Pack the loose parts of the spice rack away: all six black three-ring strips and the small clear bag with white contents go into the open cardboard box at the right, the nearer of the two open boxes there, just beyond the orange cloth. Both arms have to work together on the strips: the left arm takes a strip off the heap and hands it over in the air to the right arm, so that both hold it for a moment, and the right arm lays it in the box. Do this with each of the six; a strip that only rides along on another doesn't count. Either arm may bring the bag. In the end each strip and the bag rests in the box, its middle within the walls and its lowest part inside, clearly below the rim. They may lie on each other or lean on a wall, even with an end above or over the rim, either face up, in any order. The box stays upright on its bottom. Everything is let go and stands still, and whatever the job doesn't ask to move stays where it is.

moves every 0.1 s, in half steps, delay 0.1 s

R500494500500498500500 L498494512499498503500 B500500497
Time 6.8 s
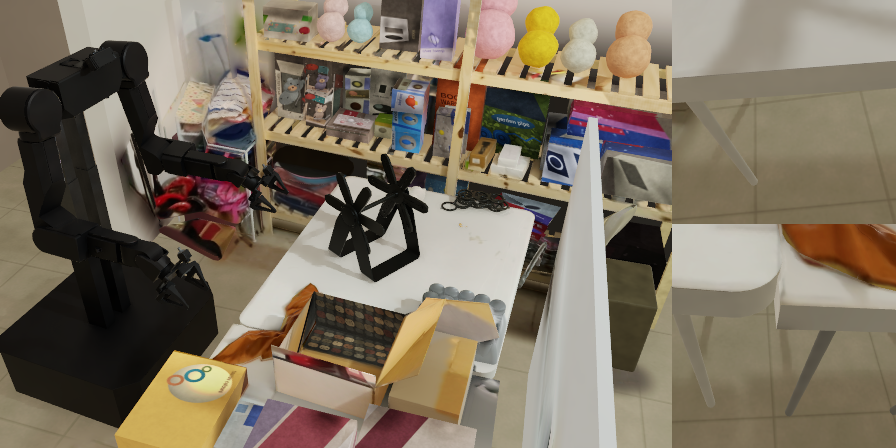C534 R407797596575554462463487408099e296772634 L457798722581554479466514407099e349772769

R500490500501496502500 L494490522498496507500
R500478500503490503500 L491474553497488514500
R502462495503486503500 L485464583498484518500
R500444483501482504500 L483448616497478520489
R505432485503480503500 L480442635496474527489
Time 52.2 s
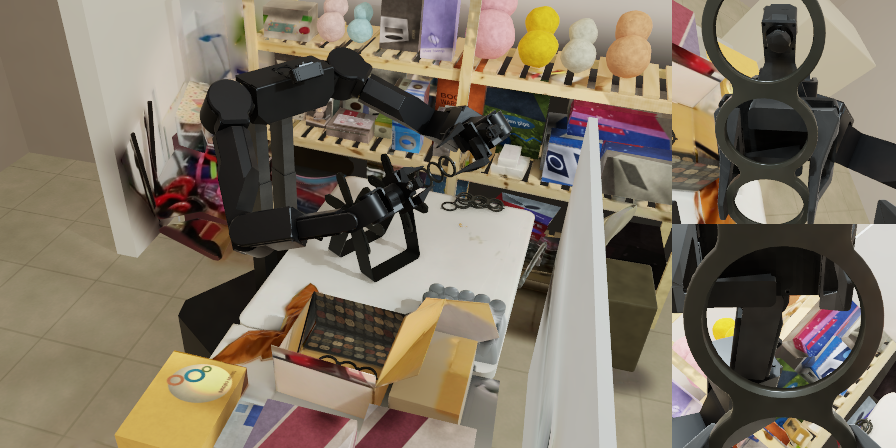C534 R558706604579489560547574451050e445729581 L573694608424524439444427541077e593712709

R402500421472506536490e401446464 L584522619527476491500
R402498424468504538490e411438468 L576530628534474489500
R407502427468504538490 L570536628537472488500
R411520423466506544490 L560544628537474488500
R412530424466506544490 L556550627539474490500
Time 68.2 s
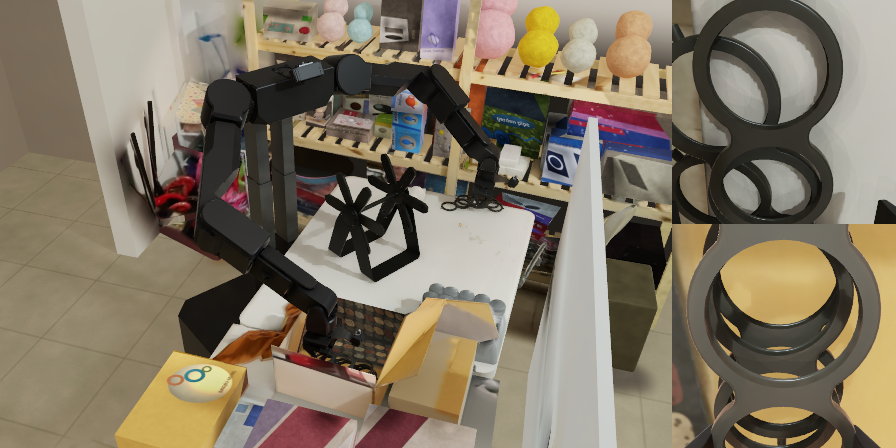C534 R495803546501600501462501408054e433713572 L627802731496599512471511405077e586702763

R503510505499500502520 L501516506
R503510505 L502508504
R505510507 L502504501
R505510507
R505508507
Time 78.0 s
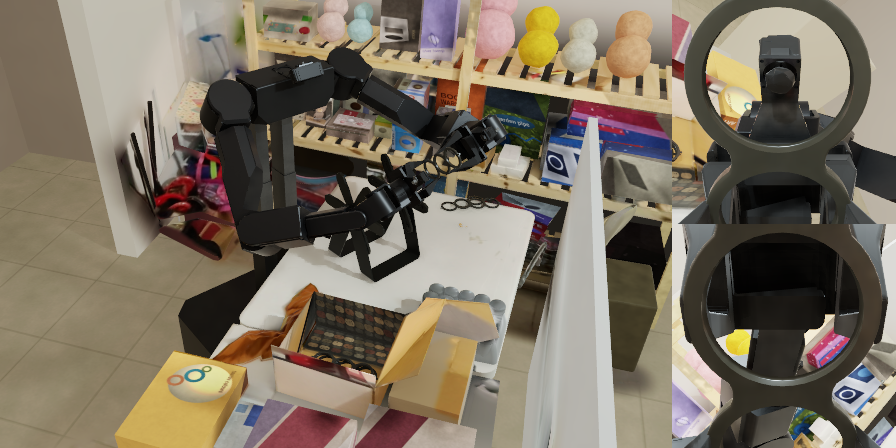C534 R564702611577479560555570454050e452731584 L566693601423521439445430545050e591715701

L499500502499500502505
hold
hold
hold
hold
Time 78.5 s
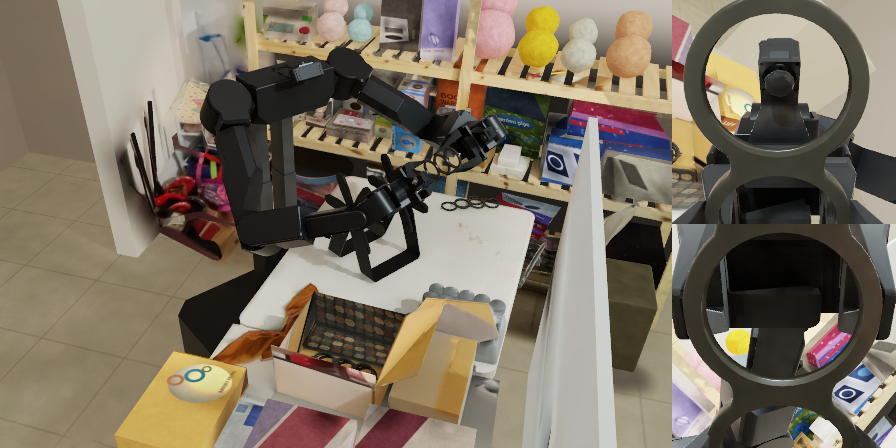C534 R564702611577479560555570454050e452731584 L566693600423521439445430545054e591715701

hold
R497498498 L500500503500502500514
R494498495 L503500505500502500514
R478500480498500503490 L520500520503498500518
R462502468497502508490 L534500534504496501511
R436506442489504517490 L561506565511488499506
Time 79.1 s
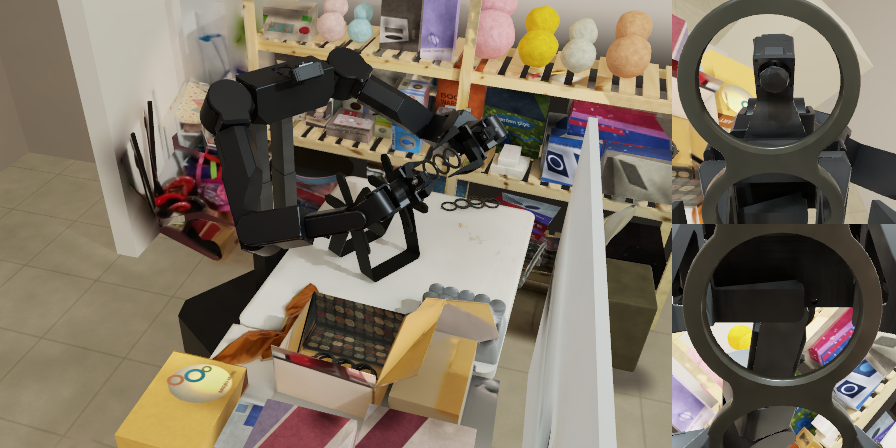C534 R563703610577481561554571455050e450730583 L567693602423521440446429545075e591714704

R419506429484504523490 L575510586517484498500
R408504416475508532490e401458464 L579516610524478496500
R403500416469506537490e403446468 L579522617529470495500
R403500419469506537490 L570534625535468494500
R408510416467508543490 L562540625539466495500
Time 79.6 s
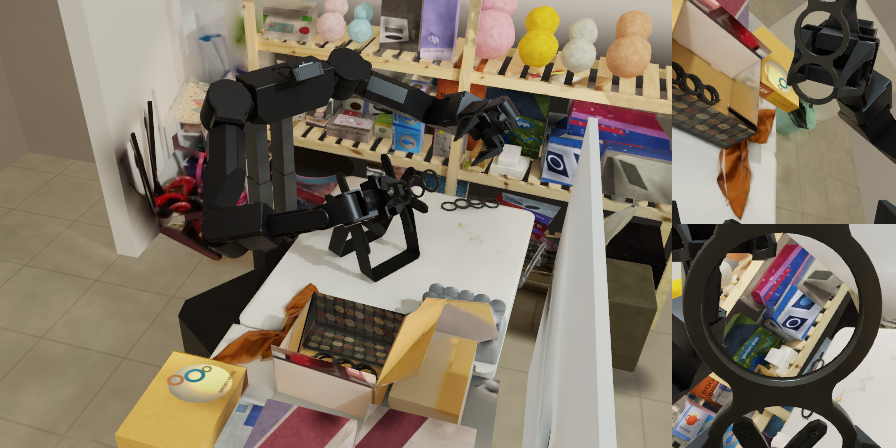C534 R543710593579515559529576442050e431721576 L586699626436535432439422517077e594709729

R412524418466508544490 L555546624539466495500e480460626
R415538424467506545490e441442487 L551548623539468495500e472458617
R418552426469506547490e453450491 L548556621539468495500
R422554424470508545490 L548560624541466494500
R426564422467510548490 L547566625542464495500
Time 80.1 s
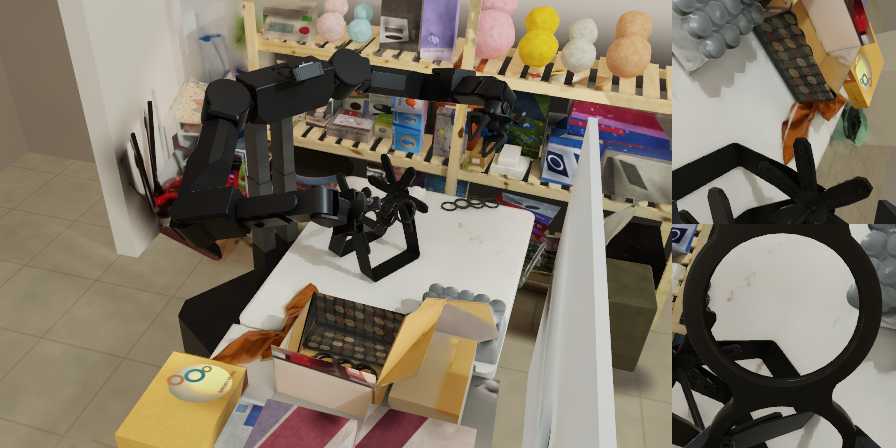C534 R522720575564562546498561421050e416706571 L601713656458561433440426469077e588697758

R429572419470512548490 L542568622544466496500
R433582430472510549490 L539574619545466497500e465420554
R436590432472510549490e501452493 L536578617544466499500
R444594441473510547490e512454491 L533586614543468500500
R442598437469510549490 L535580614542466498500
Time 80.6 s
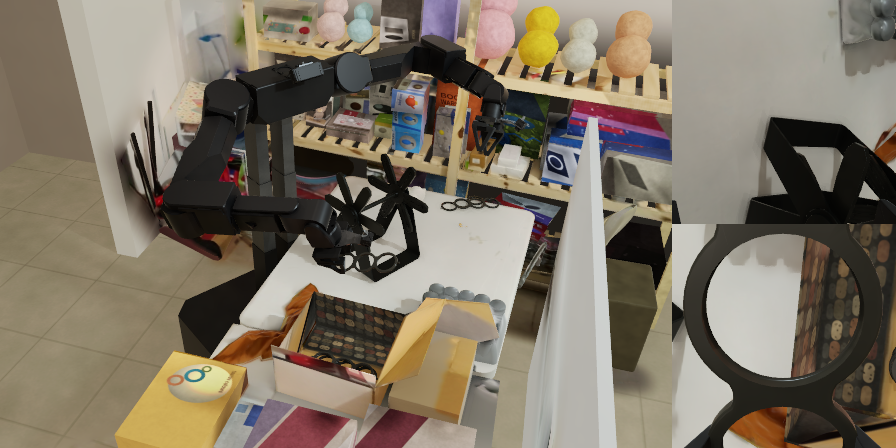C534 R507742560531593521473530409050e415698569 L613732686480585450456447427077e580678774

R453608453476508540490 L533594614546464500500
R467618467481506534490 L531602610544464502500
R479628478489502524490e546524500 L532604601542464498500
R475646486495502519490e543538503 L528610598543464500500
R470646484499504514490 L518622580539466502500
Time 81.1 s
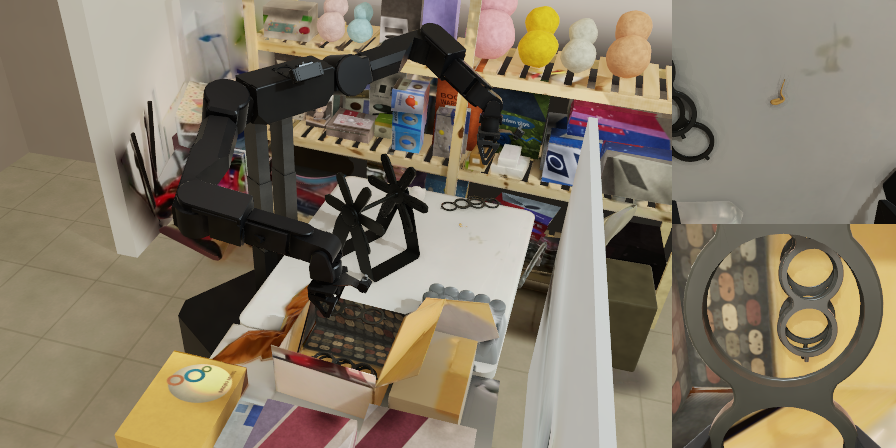C534 R499769549505600500464502407050e423698569 L622755714495598483484482403077e580673773

R477638487502504507490 L513632568533468503500
R480618490501504506490 L507634556526474503500
R485600490501506506490 L509632553523478503500
R489570494 L505624542516484502500
R491550495 L501616531509488502500
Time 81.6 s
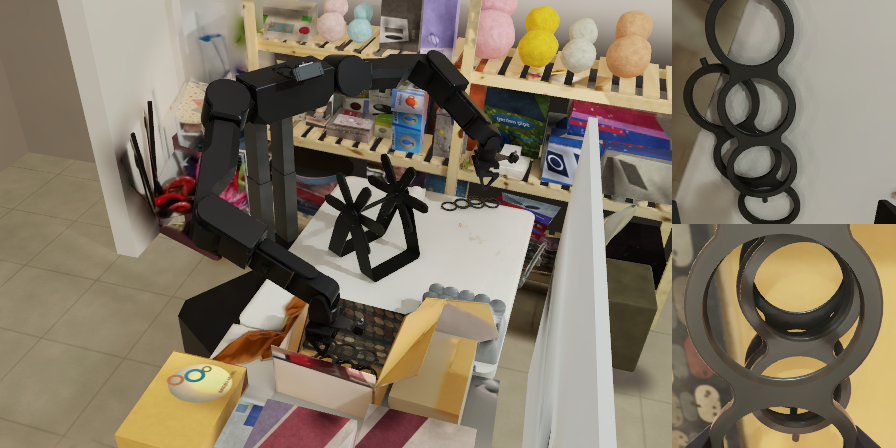C534 R496797548502600501463501407050e431710571 L626786729497600507507507401077e584693768

R491530495 L499590527506494502500
R491520495 L499572524506496502500e491558488
R494512498499500502529 L499548517e492544494
R494510501499500502529 L495538503
R495508503500500503520 L502518501
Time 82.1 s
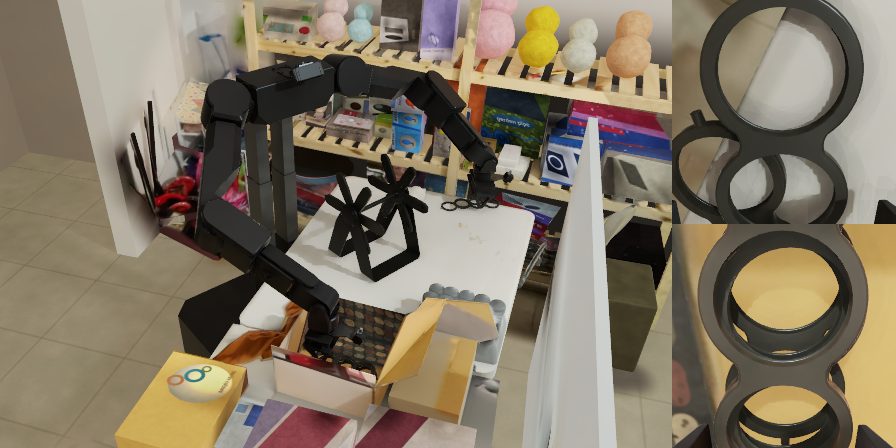C534 R496802547501600500462501407066e433713572 L625805734496599512509512401077e583708764

R495508503 L503510502
R495508503 L502504501
R496508502 L501504498
R497504500 L500504497
L500504497
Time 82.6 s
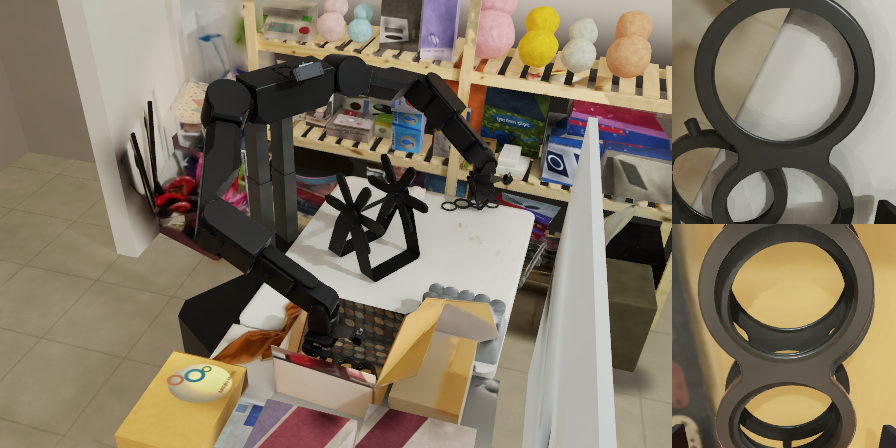C534 R495803547500600500462500407077e434713572 L625806734495599512510512401077e583709764

L500504497
hold
hold
hold
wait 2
L500500500500500500462
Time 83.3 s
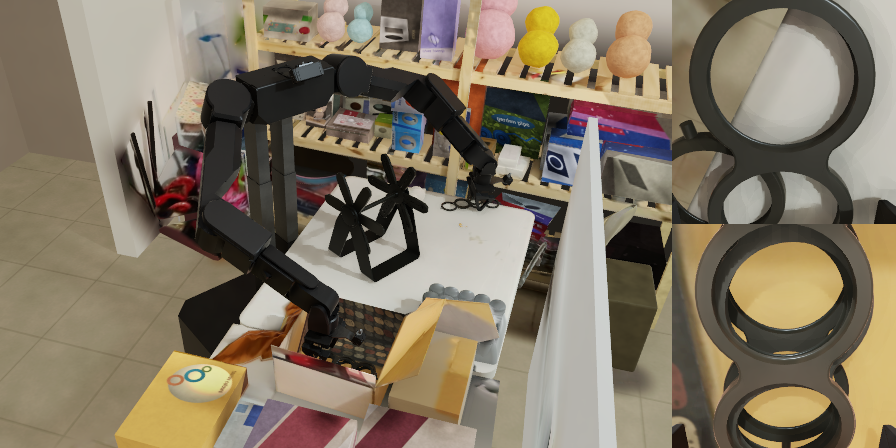C534 R495803547500600500462500407077e434713572 L625807734495599512511512401077e583710764

L500500500500500500462
L500498500500500500477
L500498500500500500491
L500498500500500500491
L500498500500500500491
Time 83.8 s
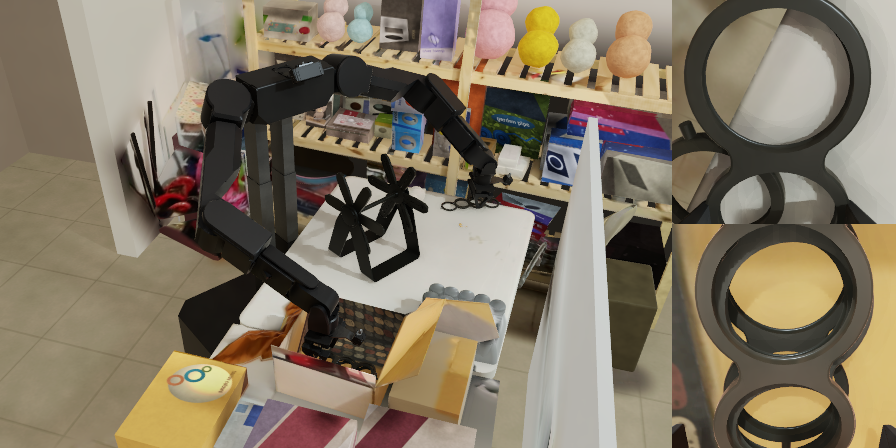C534 R495803547500600500462500407077e433713572 L625807734495599512511512401050e583709764

R500480500 L500488500
R500462500 L500476500
R503416500 L502450494
R499376494 L506426499
R505348484496500492500 L510416500
R509350489497498490500 L507424498
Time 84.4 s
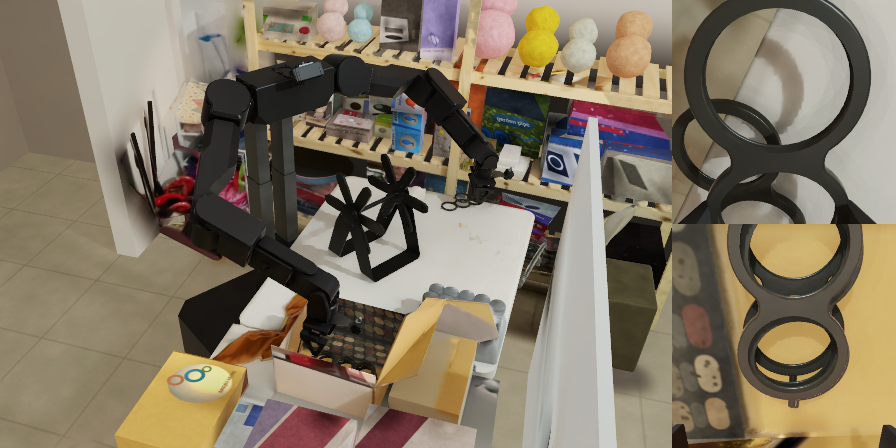C534 R494790548496600501462499408077e429707570 L625798733495599512511512401050e583705766

R508392503501496493500 L502452494
R504424501499498494500 L499470494
R497460500 L500484497
R497476498 L501486498
R494482495 L504488501
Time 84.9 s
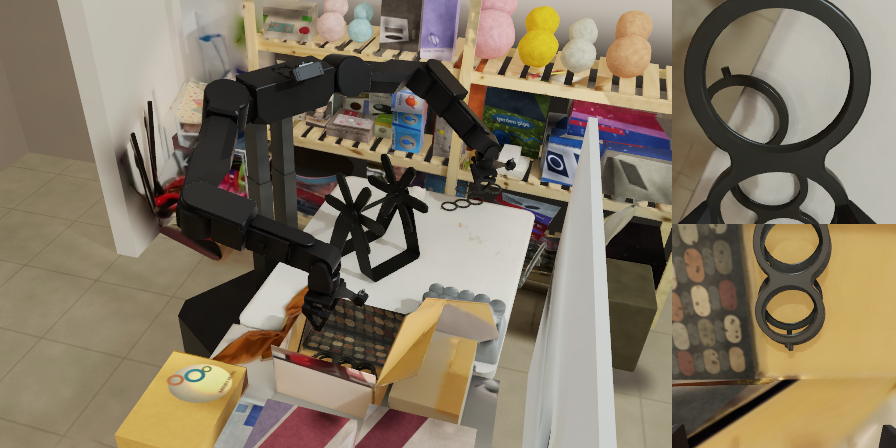C534 R495772548498600500464500407077e425698568 L625791733495599512510512401050e584699768

R494482495 L504488501
R495484496 L504486501
R495484496 L504486501
R497486495 L503490500
R500490497 L501496498
R500494500
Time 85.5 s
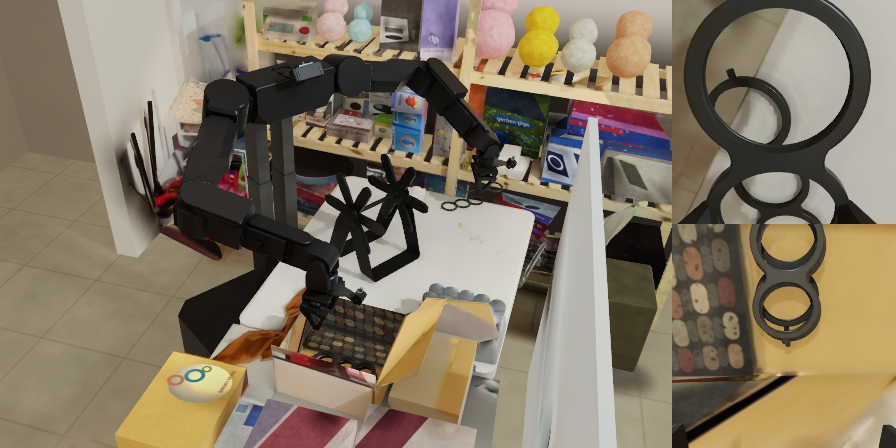C534 R495770547499600500463500407077e423698568 L626790733495599512510512401050e584698768

hold
hold
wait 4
R502492501 L498486499497502500490
R503482502 L498474496
R509462505503500492500 L501446493493508499490
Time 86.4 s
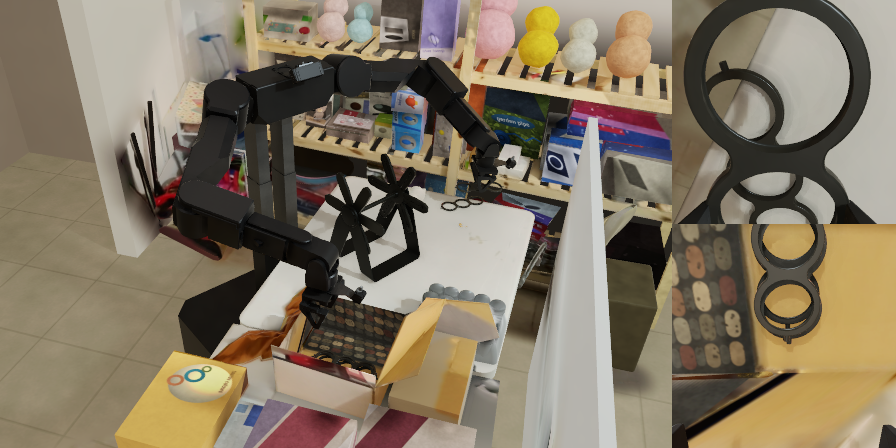C534 R495769548499600501463500407077e422696568 L625788732495599510510510401050e583695768

R511446509505498487500e487460497 L496428482486514499490
R514432511509498482500e480454497 L492402471481522498490
R515424514508496481500 L486388459476526499490
R525432527514494473505 L483384441468532498490
R531434535519494466505 L479388436468536498490
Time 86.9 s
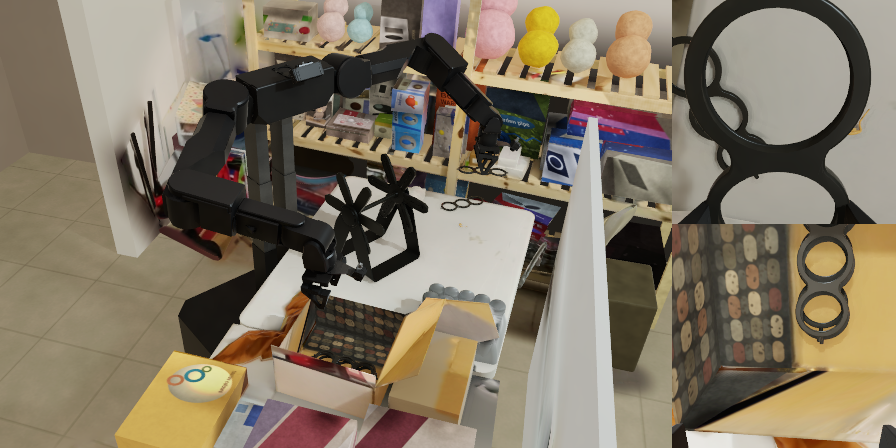C534 R498755550511599508463512408077e419690568 L623769724494600493497492400050e582679772

R535436530519496466506 L472398425467534500490
R535444533519496466500e482492504 L468404414463534502490
R538452540519496466500e486496502 L469406400460536499490
R535454540517494468500 L472408399461534498490
R541456542519494466500 L465416392459534501490
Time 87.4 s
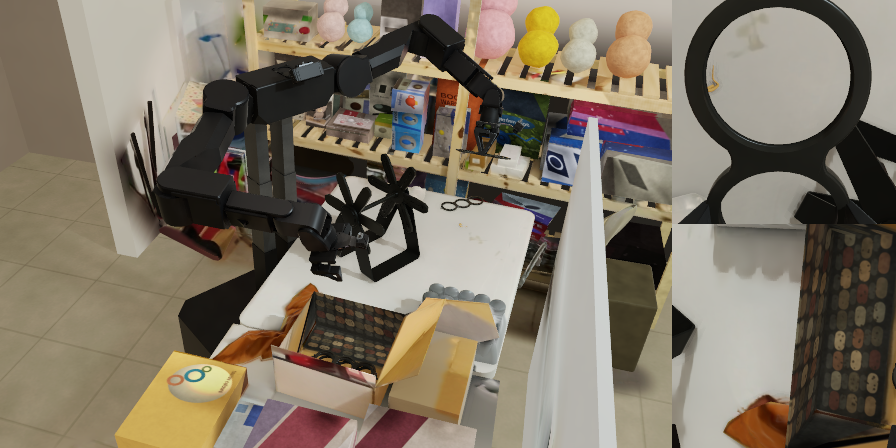C534 R509737561544585529477541412084e413688569 L616739701485591461464459416050e578666774

R542460543520496468500 L460426382458536502490
R542474550522496469500 L455432379456536504490
R545478556522494469500 L456426371452536503490
R550476559523492467500 L458430375454534500490
R557476563523492467500e529562502 L456432374455534503490
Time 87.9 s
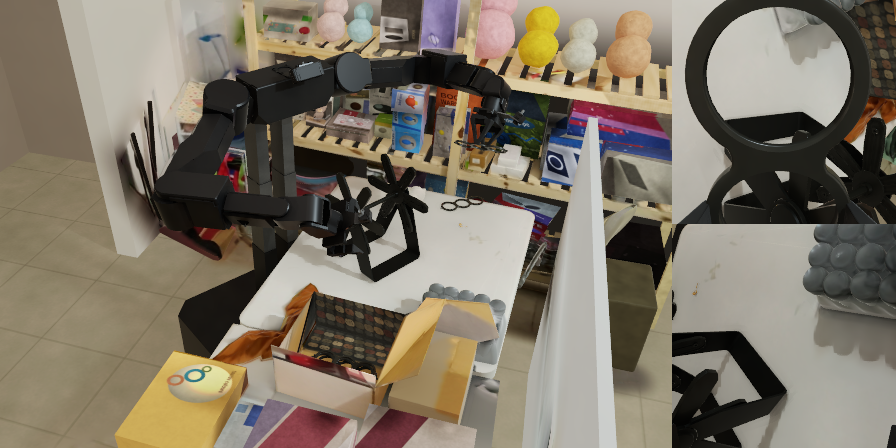C534 R519723570568560542496560420084e412693569 L606719672467572439443433452050e583690769

R561480568523490467500e536572506 L454440377459534504490
R563478569523490464500 L455444376459532506490
R561478565523492467500 L452456376461534505490
R557478563523492467500 L451460375461534505490
R559484564523492467500e558586520 L446464374462532506490e517538368
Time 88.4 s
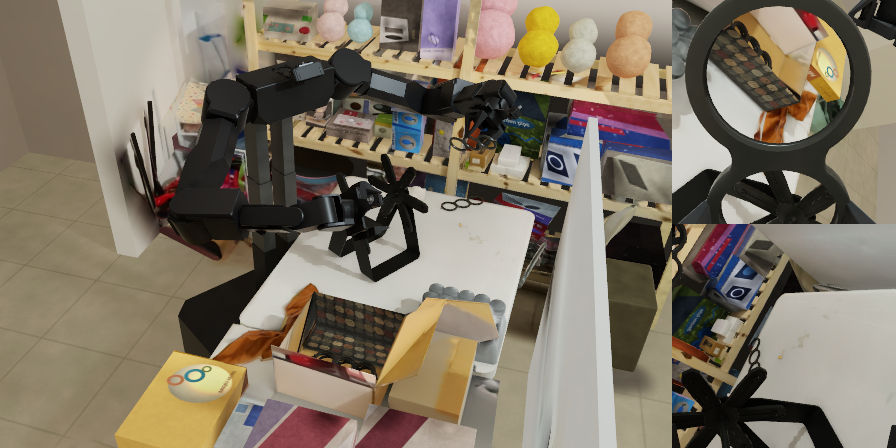C534 R533713583580527554522570432084e419706571 L592701642445545430436423501050e591710743

R562488564526492467500e565596528 L442468373465532506490e508526364
R567488563527494465500 L435480378472528506490
R568492556523496470500 L428484378474524507490
R569490551518496476500 L430498395483518505490
R574494555518496481500e585564541 L440502408489514504490
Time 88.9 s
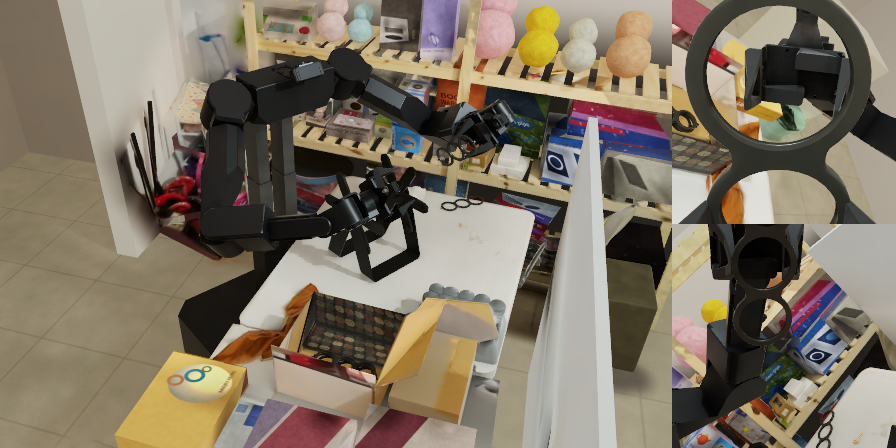C534 R547705598579491561548570448084e433722576 L575693613426524437443429540050e592717713

R572498554513498487500e582554541 L456504436496508502490e493490444
R569498551513500493500 L467508451e499486466
R553504539 L483512476
R542506530 L494510488
R533512523 L497506490
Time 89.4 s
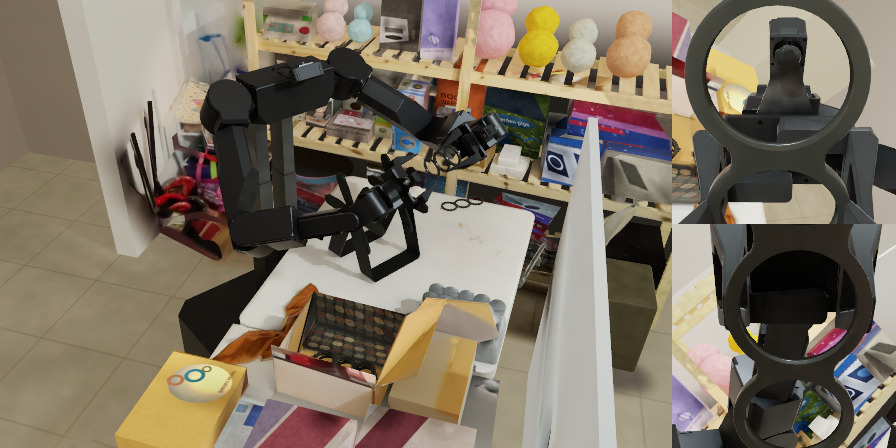C534 R559701608577478560556569454084e448729582 L566693602423521440445430545050e590717701

R525512520 L497504490
R519510515 L496504492e503492500
R514508511 L496504492e503492500
R513510510 L498506496
R513510510 L502502497
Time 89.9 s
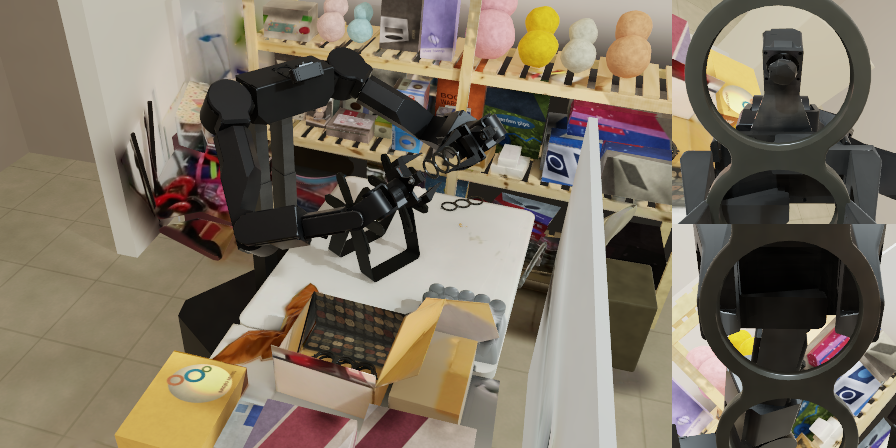C534 R562701610577478560555570454084e451730583 L566693601423521440445429545050e590716700

R513510510
R513510510
R509506507
R505502504
hold
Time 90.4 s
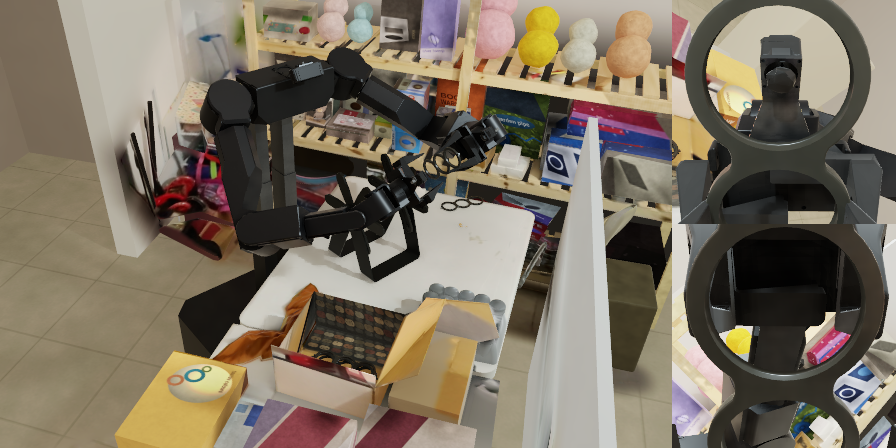C534 R563702611577479560555570454084e452730583 L566693601423521440445429545050e590716700

hold
hold
R502500501500498500460
R502500501500500500460
R501500498500500500471
R500500500500500500490
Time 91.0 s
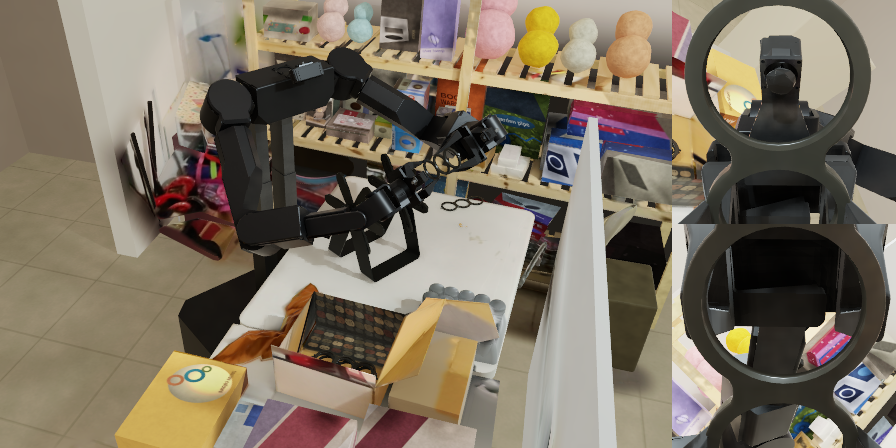C534 R564702611577479560555570454050e452730583 L566693601423521440445429545050e590716700

R500500500500500500491
R500500500500500500491
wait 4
L499498502497500500514
L499498502497500500505
hold
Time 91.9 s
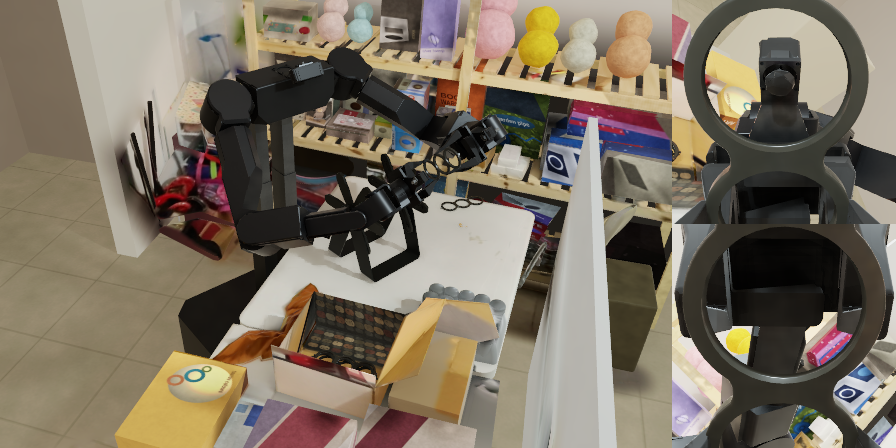C534 R564702611577479560555570454050e452730583 L566693600423521439445429545055e590716700

hold
hold
hold
hold
R497500498 L503500502500500500515
R494500495 L505500504500500500515
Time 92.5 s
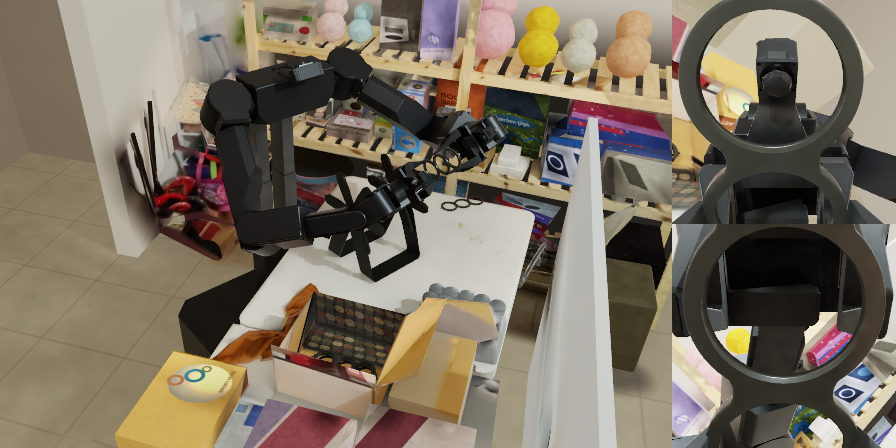C534 R564702611577479560555570454050e451730583 L566693601423520439445430546058e591716701

R476502482498500503490 L521500522503498500517
R460502466497500508490 L538502540507496501510
R431504439491504518490 L565506569514488501505
R413502427483506525490 L578510586522484502500
R400496420474506530490e396454462 L580518606533478500500
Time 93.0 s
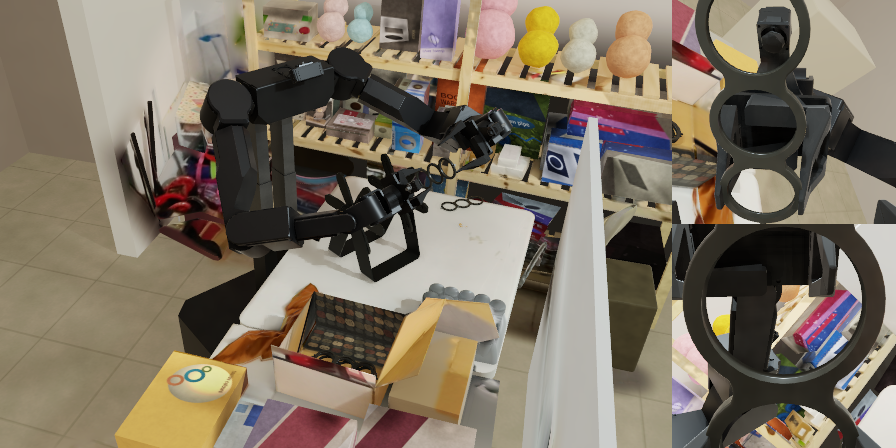C534 R557707604579491560546574451050e444727580 L573694610425524439445426539077e592713710

R399500424470504538490e402448469 L577522616540474501500
R402502424470506538490 L567532626545472497500
R403508419465506541490 L560538625548470497500
R406522419466506544490 L548546627548474497500
R411536425469506547490e440442489 L544552626548472497500
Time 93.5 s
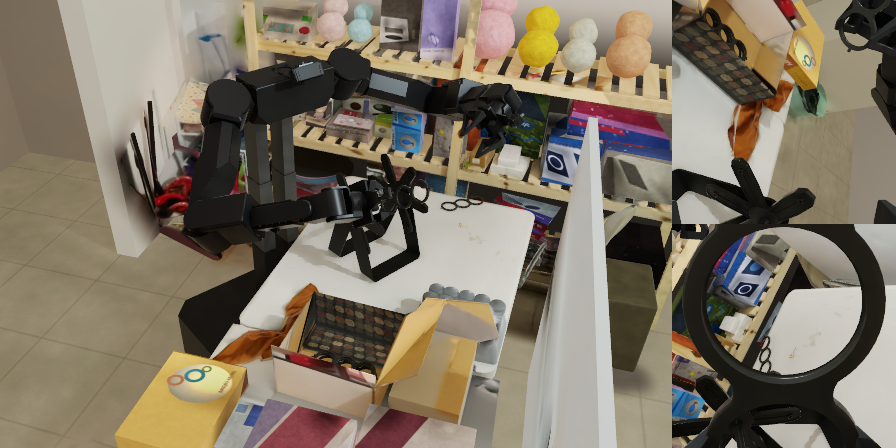C534 R533712583576537554514571431050e423713572 L592701639440549436442419493077e594702740

R416552429467506548490e452452493 L541566626549472495500
R420554430470506545490 L539568629549472493500
R424564428470508548490 L537574628547472491500
R427574425470510548490 L534576628546472490500
R432584434472510549490e489450494 L533584627545470492500
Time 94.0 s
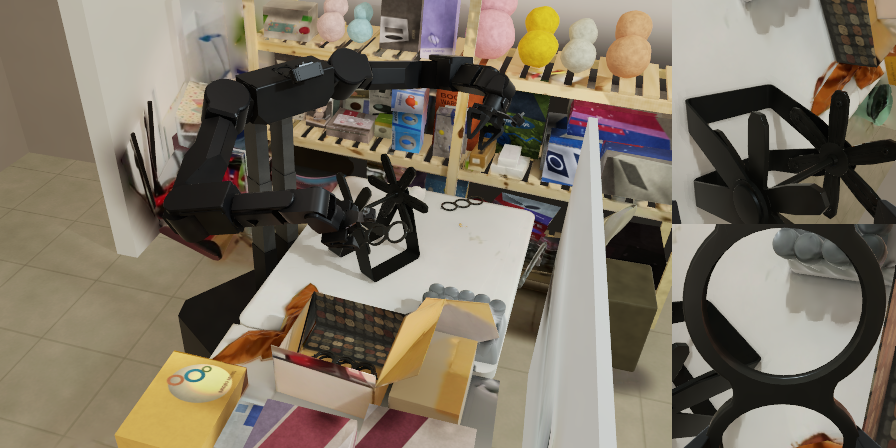C534 R515728567551579534485547413050e415701570 L602717671458575449446434448077e586687765

R436590440472510549490e501452493 L528584626543472490500
R437596444471508551490 L525590624543472490500
R444604451476510547490 L524594622541470489500
R459616465480506538490 L519600619539470490500
R473624479487502530490e545512497 L514602618536470490500
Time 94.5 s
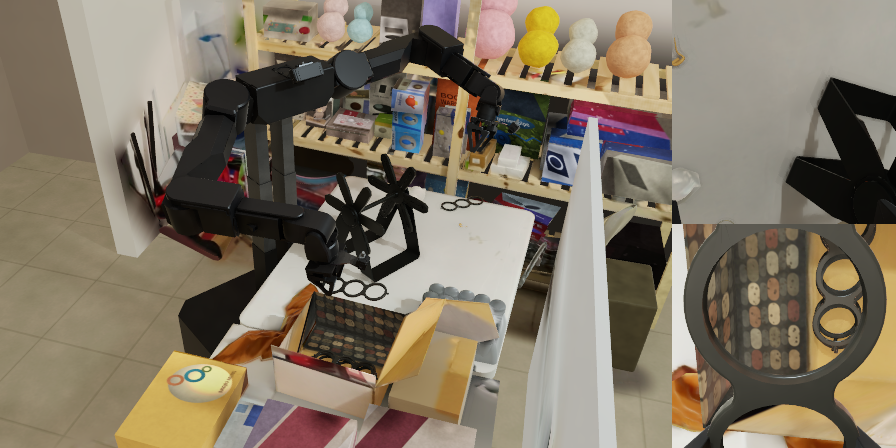C534 R500752552514599506465511407050e418695569 L610739700478593469460463416077e578671776

R475636486494502521490e543526500 L509608609533470490500
R470646484496502518490 L506612603530470491500
R477638487500504510490 L503620591526472493500
R478638496502504507490 L503624586525470491500
R484614500 L503632568519474495500
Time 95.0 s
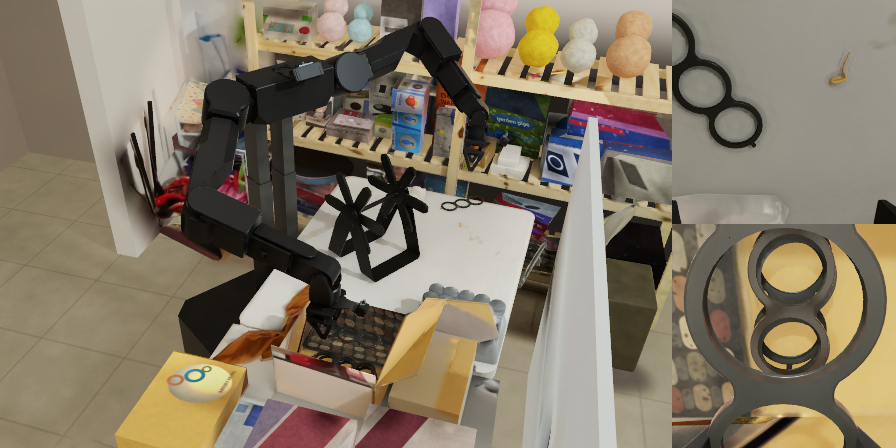C534 R497784547502600499464500407050e428703569 L614766724497599489482489402077e579669774

R483592499502504504490 L492640552514480498500
R488558499 L494632536508484499500
R490540500 L497618533509490502500
R493524502 L503594522506494499500
R493516505 L502578517
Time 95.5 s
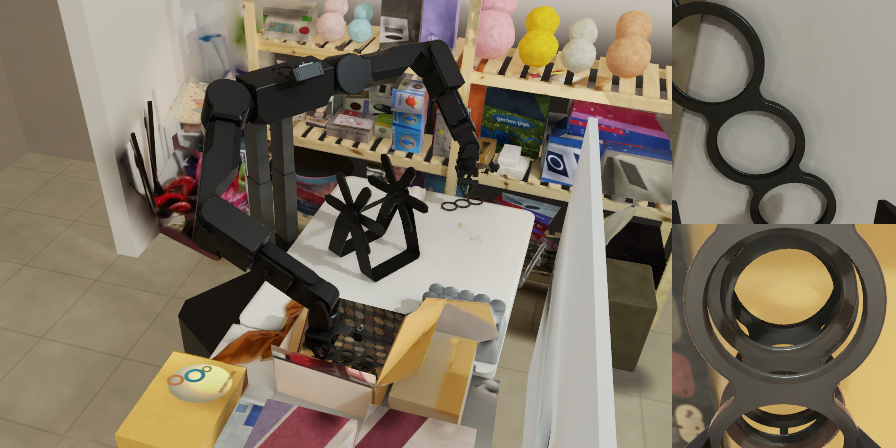C534 R496800546501600499462500407050e433711572 L613797733501600497495497400077e585685768

R494512508503498502529 L503552515
R495510506503498502529 L506538515e495540503
R495510506502500501520 L506522512e491530508
R495508506 L502514504
R494508508 L507504501
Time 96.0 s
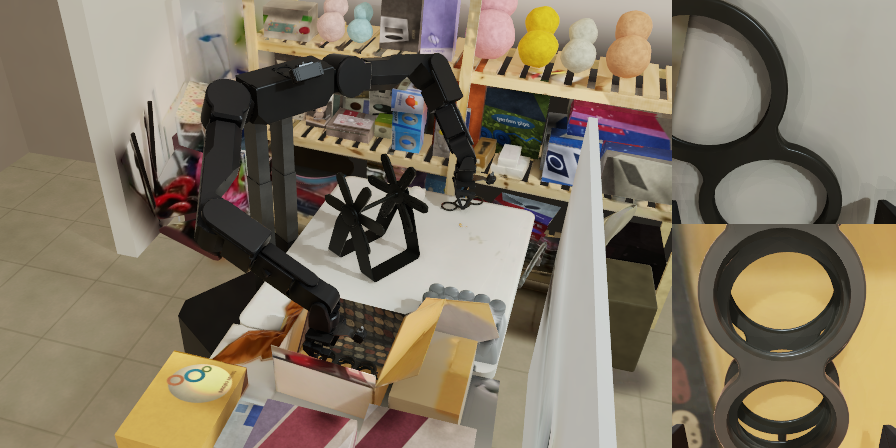C534 R496801546501600500463500407077e434712572 L612807735500600498495498400077e585694767

R495506506 L509502502
R496504505 L508502503
L507502501
L506502502
L503502500
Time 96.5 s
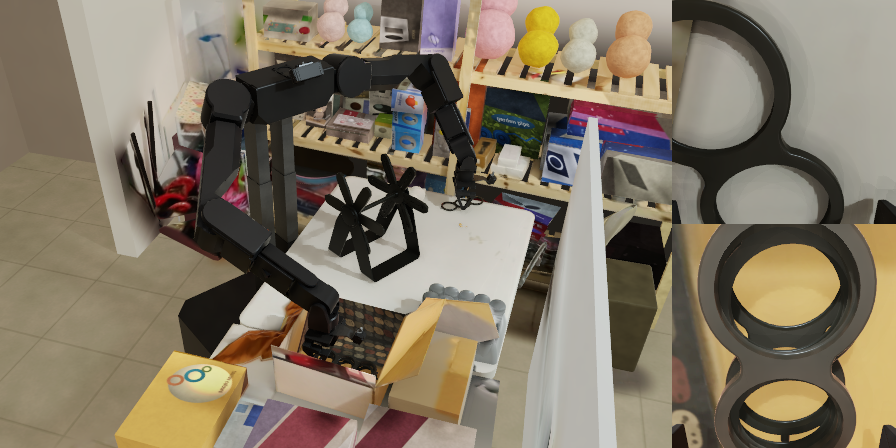C534 R496801547501600500463500407077e433712572 L613807735501600498495498400077e585695767

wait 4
L500502500
L500504500
L500504500499500502463
L500500500500500500463
L499500502500500500477
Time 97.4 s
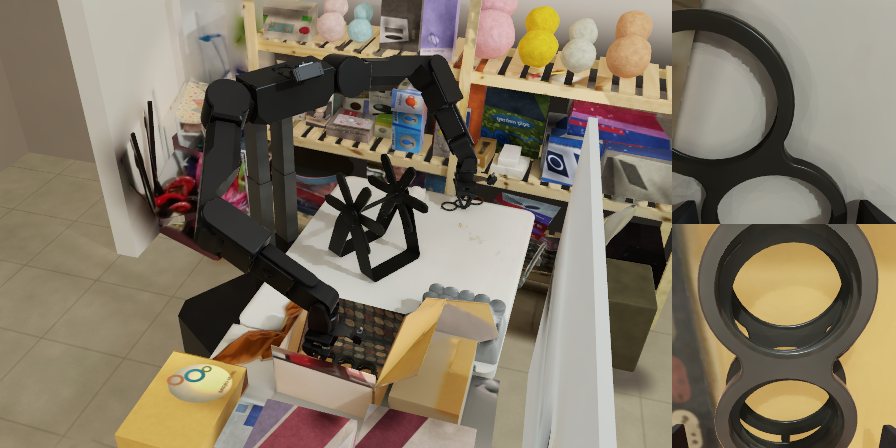C534 R496802547501600500463500407077e433712572 L613808735501600498496499400059e585695766

L497500498499500502487
L497500500502500501487
L498500499500500500487
R498482499 L497490498
R498464499 L496480499
R502418497 L498452499
R505382497 L505426504
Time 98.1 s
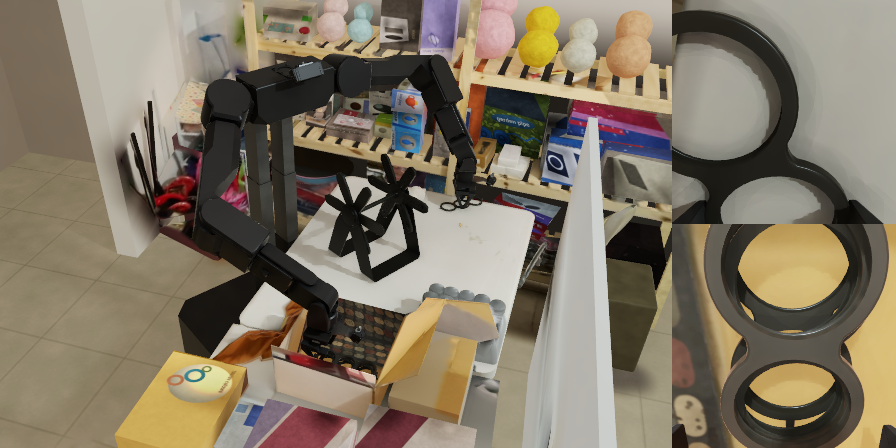C534 R493800549497600502463501407077e432711571 L612807734500600498495498400054e585694767

R518352486496498492500 L514414508e491432521
R523350490495498491500 L508422506e491436518
R517392498498498493500 L495452503
R513426503499496494500 L496468502
R507460498 L499482502
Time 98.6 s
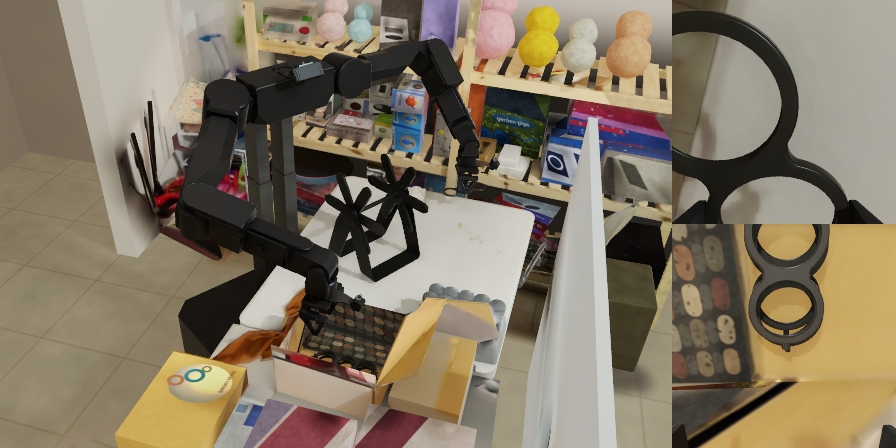C534 R494774548498600501463500407077e424699569 L613793735501600498496498400054e584683770

R508472496 L502486504
R505480494 L502490504
R505480494 L502490507
R505480494 L502490507
R505480494 L503490505
R505482494 L502492504
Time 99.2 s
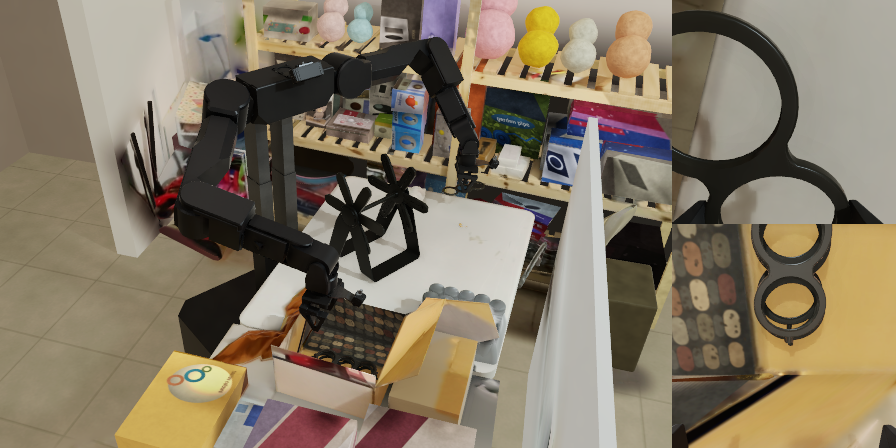C534 R494772548498600501463500407077e424698568 L613792735501600498495498400054e583682770

R504490498 L500496503
R503496500
hold
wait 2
R502490501 L502486497
R502480501 L504476495497502500490
